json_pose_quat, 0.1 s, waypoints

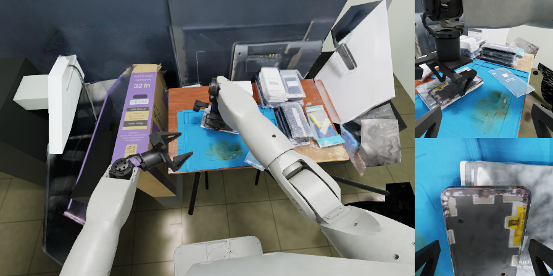R 644 -50 45, 0 -1 -100, 95 -30 1, 89. L 486 98 168, 38 -92 -9, -92 -38 7, 89. Base. Head -7 62. Camera 167 54 808, 46 -5 -89, -12 -99 0
{"right": {"position": [0.644, -0.050, 0.045], "rotation": [0.003, 0.805, 0.593, 0.000], "gripper": 0.089}, "left": {"position": [0.486, 0.098, 0.168], "rotation": [0.396, 0.627, -0.390, 0.546], "gripper": 0.089}, "base": [0.000, 0.000, 0.000], "head": [-0.122, 1.088]}

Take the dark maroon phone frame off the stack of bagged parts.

{"right": {"position": [0.644, -0.050, 0.041], "rotation": [0.008, 0.808, 0.590, 0.001], "gripper": 0.090}, "left": {"rotation": [0.396, 0.625, -0.390, 0.548]}}
